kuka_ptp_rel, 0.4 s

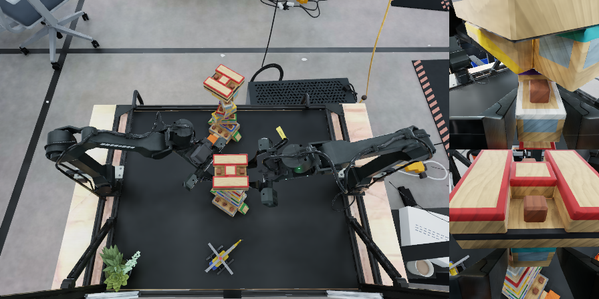R joints 11 78 69 -20 9 6, -48 -38 279, 1 88 -48, 100 -1 0, 45. L joints 11 87 52 21 45 11, -40 17 239, -56 -81 -18, -82 57 0, 31. Camera -295 17 1010, 41 0 -91, 0 -100 0

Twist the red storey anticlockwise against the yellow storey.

R: PTP_REL {A1 1.02, A2 -3.55, A3 -0.65, A4 -2.96, A5 0.91, A6 0.49}
R: GRIP(46.0)
L: PTP_REL {A1 0.00, A2 -0.03, A3 -0.06, A4 0.05, A5 0.00, A6 0.00}
L: GRIP(0.1)
